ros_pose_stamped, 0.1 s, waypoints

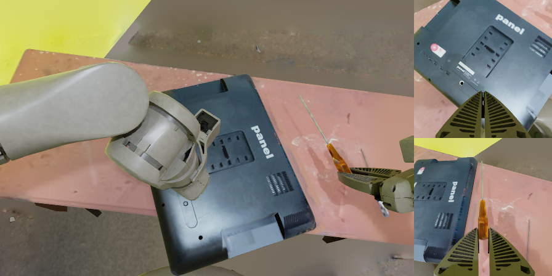R 489 -369 104, 45 26 -85, 33 -94 -11, 21. L 494 -18 100, 16 -13 -98, -62 -78 0, 2. Camera 303 0 713, 43 -9 -90, -7 -100 7
right_pose: {position: {x: 0.4892, y: -0.3693, z: 0.1044}, orientation: {x: -0.952, y: -0.145, z: -0.252, w: 0.097}}
right_gripper: {position: 0.0210}
left_pose: {position: {x: 0.4940, y: -0.0175, z: 0.1003}, orientation: {x: 0.940, y: -0.327, z: 0.096, w: 0.035}}
left_gripper: {position: 0.0019}

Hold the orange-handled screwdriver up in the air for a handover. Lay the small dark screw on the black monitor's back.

right_pose: {position: {x: 0.4893, y: -0.3689, z: 0.1040}, orientation: {x: -0.952, y: -0.145, z: -0.251, w: 0.096}}
right_gripper: {position: 0.0000}
left_pose: {position: {x: 0.4845, y: -0.0424, z: 0.1011}, orientation: {x: 0.939, y: -0.326, z: 0.106, w: 0.039}}
left_gripper: {position: 0.0013}
